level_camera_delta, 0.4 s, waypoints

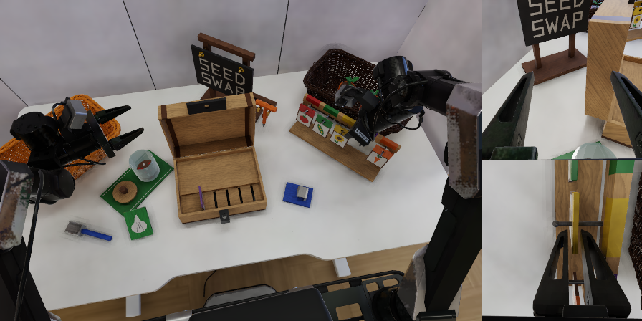R 277 646 416, -27 94 22, 61 -1 79, 14. L -250 567 399, 83 6 55, 55 0 -83, 70. Camera 757, 0 89 46, 100 0 0

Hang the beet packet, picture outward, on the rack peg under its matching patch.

R485458484503495505501 L500500500500500500501
